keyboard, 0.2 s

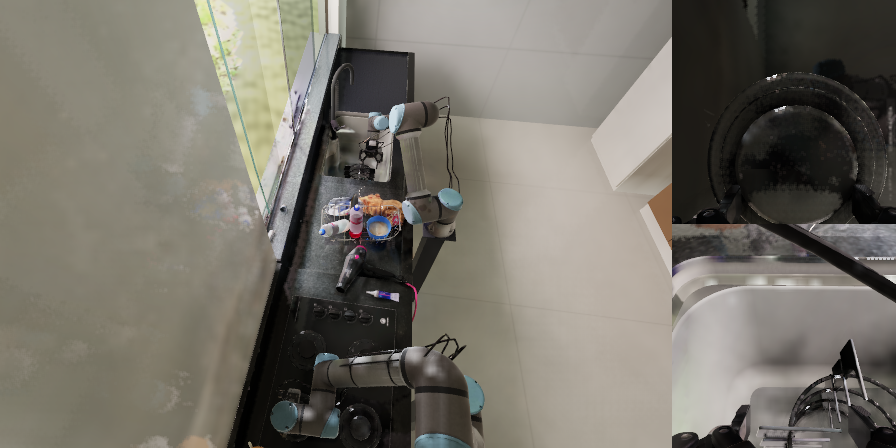R 206 1461 1435, -8 79 -61, -99 0 14, 81. L -147 1368 89, 0 100 0, 99 0 -14, 87. Camera 1640, 0 82 57, 100 0 0

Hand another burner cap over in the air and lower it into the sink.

L> r8 x13
